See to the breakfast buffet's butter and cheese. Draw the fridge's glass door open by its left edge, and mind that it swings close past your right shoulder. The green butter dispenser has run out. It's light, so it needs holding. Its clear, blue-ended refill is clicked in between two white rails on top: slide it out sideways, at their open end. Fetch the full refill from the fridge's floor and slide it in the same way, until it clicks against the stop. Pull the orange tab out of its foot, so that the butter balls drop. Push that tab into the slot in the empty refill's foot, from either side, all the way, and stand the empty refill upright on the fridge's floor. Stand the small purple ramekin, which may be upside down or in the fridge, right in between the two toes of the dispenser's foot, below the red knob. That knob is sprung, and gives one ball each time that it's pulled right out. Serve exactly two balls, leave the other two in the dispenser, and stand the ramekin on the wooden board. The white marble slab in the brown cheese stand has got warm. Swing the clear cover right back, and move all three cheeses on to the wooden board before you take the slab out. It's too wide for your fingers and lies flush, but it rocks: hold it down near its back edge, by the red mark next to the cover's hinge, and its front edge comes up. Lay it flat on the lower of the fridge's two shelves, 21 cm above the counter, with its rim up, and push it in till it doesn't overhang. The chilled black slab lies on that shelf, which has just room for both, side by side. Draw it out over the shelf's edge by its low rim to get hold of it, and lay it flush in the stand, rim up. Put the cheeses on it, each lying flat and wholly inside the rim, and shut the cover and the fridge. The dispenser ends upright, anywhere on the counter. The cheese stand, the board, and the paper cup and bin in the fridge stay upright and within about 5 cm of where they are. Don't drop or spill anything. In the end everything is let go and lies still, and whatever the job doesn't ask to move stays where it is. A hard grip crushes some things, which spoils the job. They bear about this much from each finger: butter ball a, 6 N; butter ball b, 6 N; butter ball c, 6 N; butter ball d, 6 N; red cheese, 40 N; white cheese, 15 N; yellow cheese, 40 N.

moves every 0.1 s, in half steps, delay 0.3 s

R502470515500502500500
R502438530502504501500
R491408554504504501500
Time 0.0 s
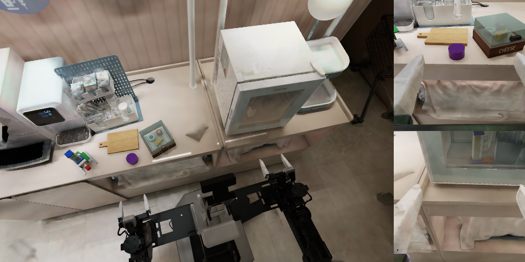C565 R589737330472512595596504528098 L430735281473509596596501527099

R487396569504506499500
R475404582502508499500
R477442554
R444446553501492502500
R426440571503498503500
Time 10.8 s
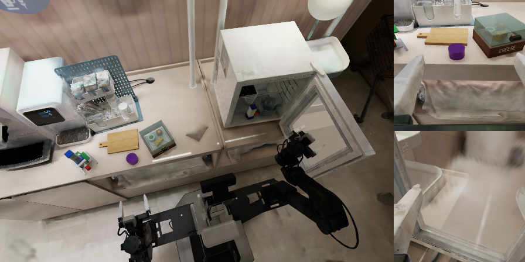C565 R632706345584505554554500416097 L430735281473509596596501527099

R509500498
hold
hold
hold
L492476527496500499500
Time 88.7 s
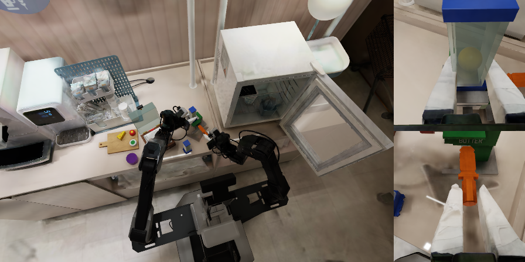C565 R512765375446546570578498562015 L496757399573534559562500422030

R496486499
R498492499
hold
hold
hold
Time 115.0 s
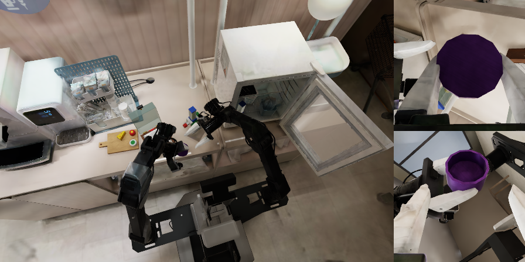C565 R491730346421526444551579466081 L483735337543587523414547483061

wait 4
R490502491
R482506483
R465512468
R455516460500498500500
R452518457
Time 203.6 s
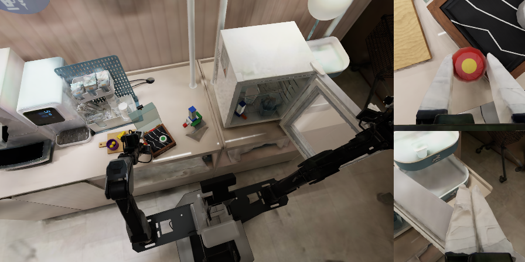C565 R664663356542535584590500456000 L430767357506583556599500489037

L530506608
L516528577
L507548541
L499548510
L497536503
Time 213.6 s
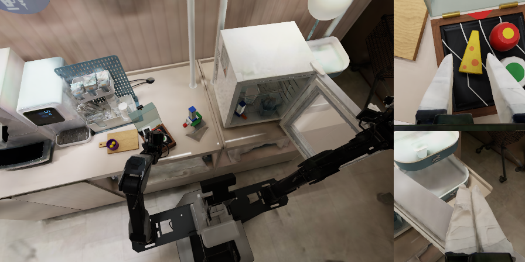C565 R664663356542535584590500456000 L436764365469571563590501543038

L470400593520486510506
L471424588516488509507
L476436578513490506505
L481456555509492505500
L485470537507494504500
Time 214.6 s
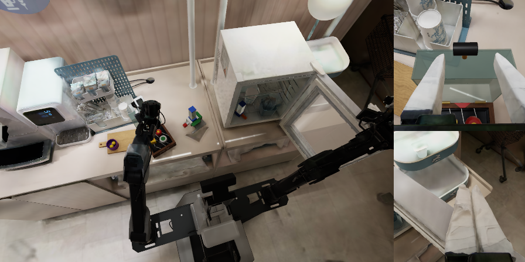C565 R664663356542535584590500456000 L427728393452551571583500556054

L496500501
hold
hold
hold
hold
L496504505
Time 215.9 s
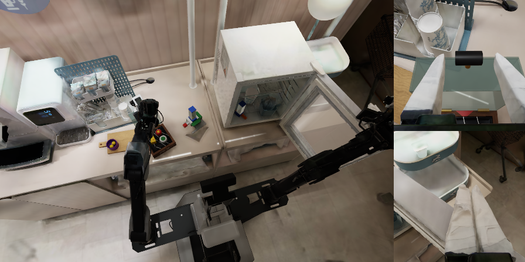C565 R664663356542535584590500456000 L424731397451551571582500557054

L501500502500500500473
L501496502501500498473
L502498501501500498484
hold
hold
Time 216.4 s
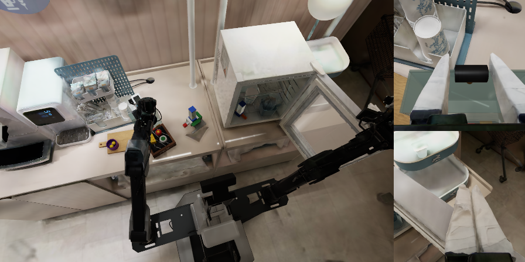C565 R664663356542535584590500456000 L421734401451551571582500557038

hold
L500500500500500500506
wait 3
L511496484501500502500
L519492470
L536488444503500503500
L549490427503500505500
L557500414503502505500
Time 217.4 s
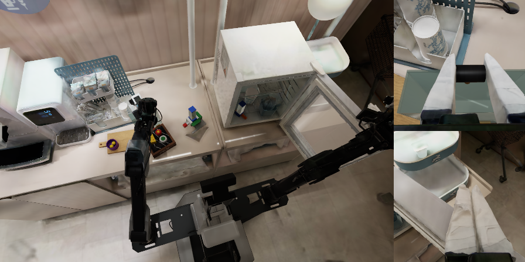C565 R664663356542535584590500456000 L422734401451551571582500557032

L559510415501504504500
L558524417500502506500
L556534418500502506500
L555548422500504506500
L554556424498504506500
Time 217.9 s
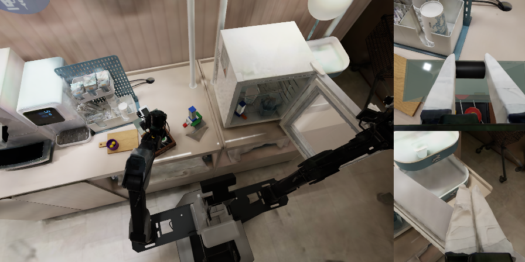C565 R664663356542535584590500456000 L433731384448543574581498558032

L551570427498504506500
L550580433496506507500
L544592438496506507500
L541598443496506507500
L536604452496506507500
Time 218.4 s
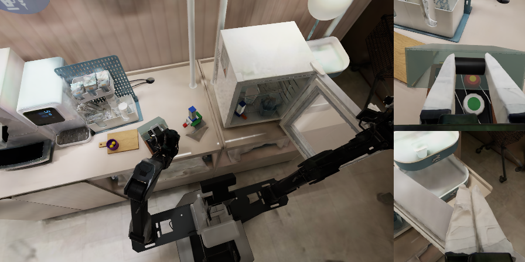C565 R664663356542535584590500456000 L445739367446535576581496559033

L530604461496506507500
L522592473495504505500
L517578482495504505500
L511562489497504503500
L511558491
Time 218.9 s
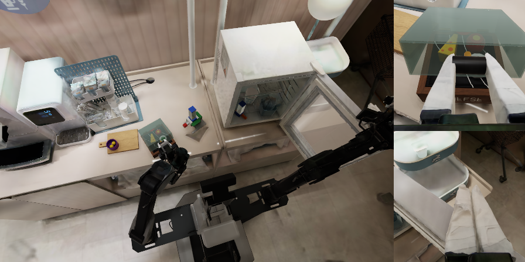C565 R664663356542535584590500456000 L452755356444529578581497559033

L508542494497504503509
L507524498498504501514
L506514500496504501520
L506508500496504499515
L506504502498504499505
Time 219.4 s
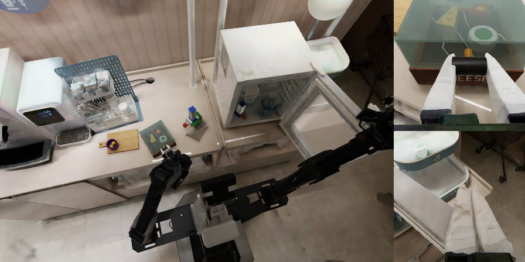C565 R664663356542535584590500456000 L454768353444528578581499559035

L506502502
L504500501
hold
hold
hold
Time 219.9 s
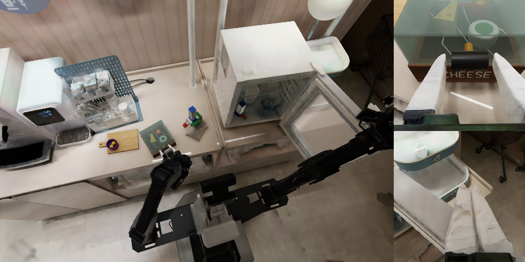C565 R664663356542535584590500456000 L454769353444529578582500558052

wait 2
R505508504495500503500 L507496491
R508518508491500504500 L514494481
R520540518481500509500 L529484462
R527560528473500515500 L537474448
R528564533473500515500 L495448457496514499510
R523558529476498510500 L449428473494524498510
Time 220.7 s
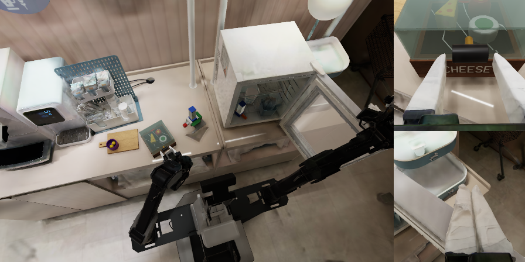C565 R664664356543539582589498454000 L456769350444529578582501558052

R490534506485498508500 L403412481497522497516
R463514485492498508500 L395414483494522498511
R440508471493498509500 L391410482494520498516
R432506469496496505500 L391408482494520498511
R431506472 L400416485497516497515
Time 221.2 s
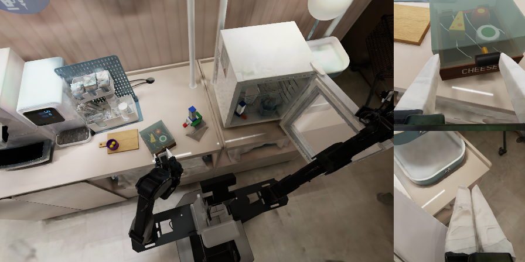C565 R669676361540555573589498454000 L451758343458534584590504544065

R432504475498494501500 L410424487499510498510
R429504478498492501500 L436444492500506500506
R431504481499494502500 L454460495502502501500
R426502482500492500500 L478480498
R426500483500492500500 L488490499
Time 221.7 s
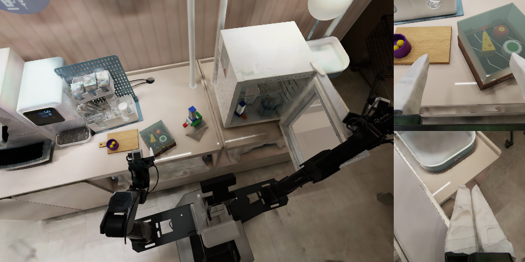C565 R653676353536558573590499456000 L429739339478542588597506522089

R424502489500490500500 L496496501
R422504495499490502500 L498496501
R418504502499488502500 L498496501
R417500508500484500500 L498496501
R417500516500480500500
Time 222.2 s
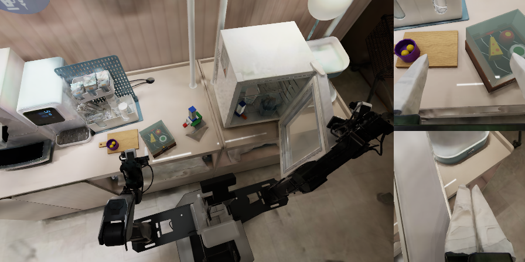C565 R637676350532558575592499461000 L425736339478542588598506521090

R417500521500478500500
R420500527501474498500
R419500531500472500500
R421500536502472501500
R427500540500474500500
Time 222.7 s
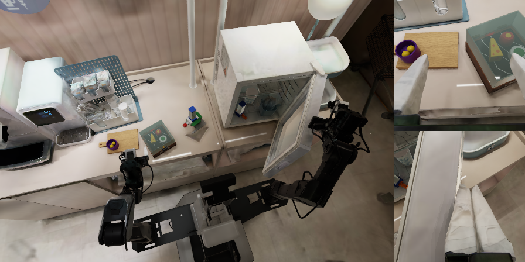C565 R620677351525559576595500469000 L425736339478541589598506521090

R435502546500476500500
R440504550498476501500
R447502550499480502500
R451500549500482500500
R456500546500484500500
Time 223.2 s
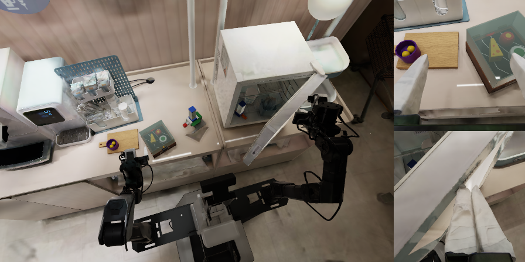C565 R603677359510559580599499488000 L425736339478541589598506521090

R463500544500486500500
R467500543500488500500
R472500542500492500500
R474500541500492500500
R475502539500492500500
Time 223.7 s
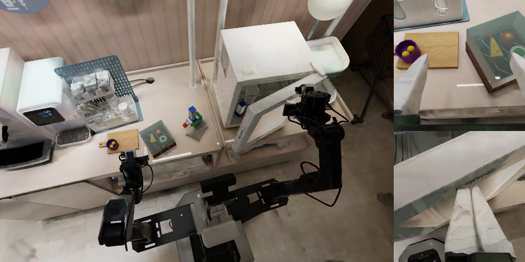C565 R593677370498559581600500502000 L425736339478541589598506521090

R480502536500494500500
R480500536500494500500
R482500534500494500500
R483502531500494500500
R486502529
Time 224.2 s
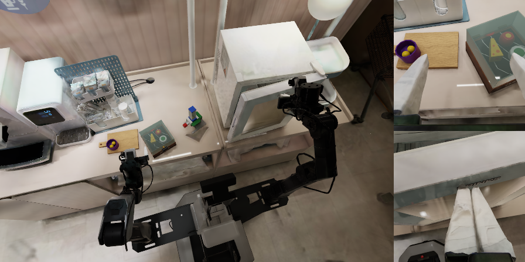C565 R588677378494559580600500507000 L425736339478541589598506521090

R488502528500496500500
R488502528
R488504528500496500500
R489504526
R489502524
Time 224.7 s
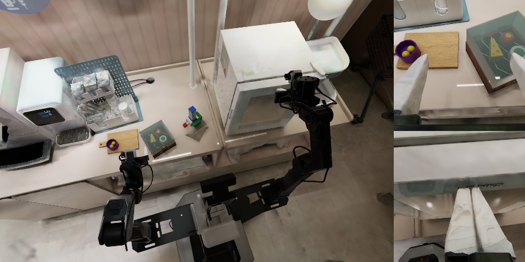C565 R586676384492559580599500510000 L425736339478541589598506521090

R493504509
R496502491
R501496459504496501527
R509494430504498501527
R513484414508498502540
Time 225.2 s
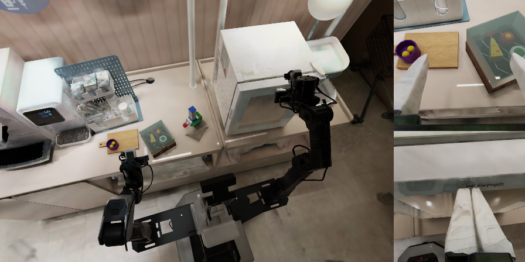C565 R585677384492559580599499511000 L425736339478541589598506521090

R513482416510498501540
R508492442506500502534
R502498463502500501516
R500500485
R497502497
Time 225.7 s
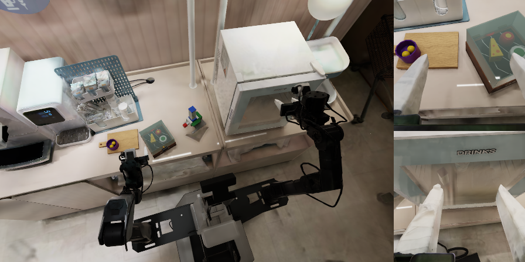C565 R588674368490555583599500512060 L425736339478541589598506521090

hold
hold
hold
hold
hold
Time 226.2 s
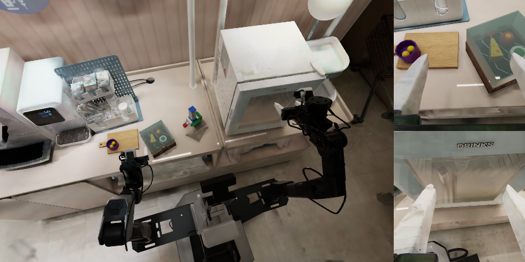C565 R588673366490554584599500512069 L425736339478541589598506521090

hold
hold
hold
hold
hold
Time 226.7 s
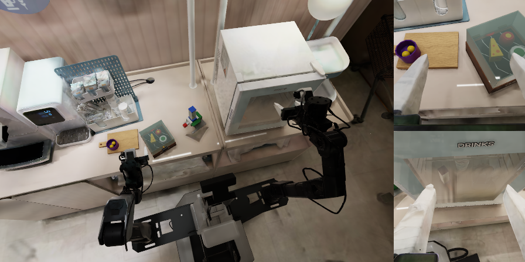C565 R588674365490554583599500512069 L425736339478541589598506521090

hold
hold
hold
hold
hold
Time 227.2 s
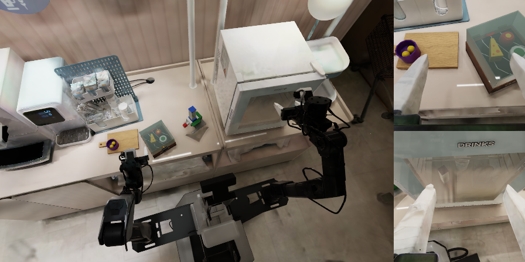C565 R588674365490554583599500512069 L425736339478541589598506521090

done
